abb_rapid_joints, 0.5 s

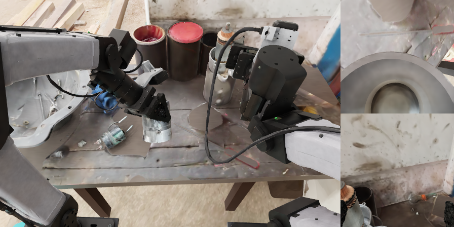R joints 23 62 25 37 38 3, 349 -197 266, 96 -27 1, -26 -96 -6, 94. L joints -17 93 61 -47 35 12, 269 45 106, -3 -60 -80, -54 -67 52, 73. Camera -90 -7 567, 62 3 -78, 4 -100 -1
T_ROB_R: MoveAbsJ [23.3,61.8,25.3,37.3,38.0,3.1], vmax, fine, tool0;
T_ROB_R: g_MoveTo 94.0;
T_ROB_L: MoveAbsJ [-17.1,92.7,61.0,-47.0,35.2,11.6], vmax, fine, tool0;
T_ROB_L: g_MoveTo 72.8;

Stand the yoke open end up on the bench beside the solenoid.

T_ROB_R: MoveAbsJ [22.8,62.6,23.8,33.0,36.6,2.9], vmax, fine, tool0;
T_ROB_L: MoveAbsJ [-20.7,80.2,46.6,-29.2,28.4,30.4], vmax, fine, tool0;
T_ROB_L: g_MoveTo 32.3;
